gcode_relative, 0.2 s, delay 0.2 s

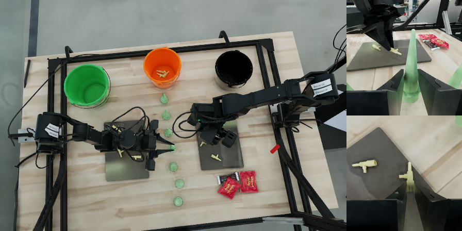R -39 -142 51, -32 27 -91, 64 77 0, 9. L -64 -1 75, -17 -95 -26, -98 18 0, 17. Camera -194 -6 1035, 25 -2 -97, -11 -99 -1

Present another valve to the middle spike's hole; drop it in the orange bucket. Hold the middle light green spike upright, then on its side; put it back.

T1 G91 G1 X-2.9 Y7.8 Z6.9 A0.7 B-0.3 C-7.6 S0.0
T2 G91 G1 X0.3 Y-0.3 Z9.1 A0.0 B0.0 C0.0 S0.0
